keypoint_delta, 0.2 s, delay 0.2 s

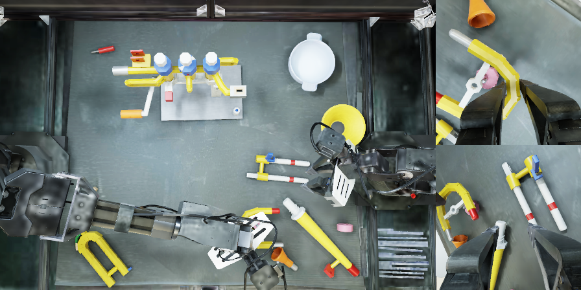R 226 746 -21, -59 79 -13, 44 46 77, 33. L 82 787 -167, 24 94 -25, -79 4 -61, 16. Camera 857, 2 100 8, 100 -2 0

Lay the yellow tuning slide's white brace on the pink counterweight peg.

R500500500498498497502502504 L498514499506502514481504495
